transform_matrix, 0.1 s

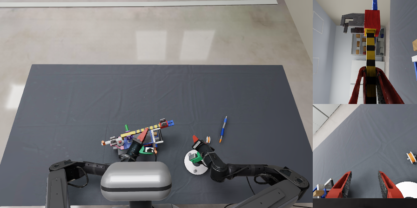R 376 -270 186, 78 16 -61, -28 -78 -56, 52. L 412 -5 226, 86 -51 1, -1 -3 -100, 12. Camera 65 -30 1208, 45 -3 -89, -3 -100 2
right matrix: 0.564 -0.284 0.776 0.376 -0.610 -0.776 0.159 -0.270 0.557 -0.563 -0.611 0.186; gripper: 0.052
left matrix: -0.505 -0.013 0.863 0.412 -0.862 -0.033 -0.505 -0.005 0.035 -0.999 0.006 0.226; gripper: 0.012

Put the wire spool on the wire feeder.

right matrix: 0.608 -0.293 0.738 0.383 -0.547 -0.828 0.122 -0.280 0.575 -0.478 -0.664 0.168
left matrix: -0.505 -0.013 0.863 0.411 -0.862 -0.033 -0.505 -0.005 0.035 -0.999 0.006 0.226; gripper: 0.000
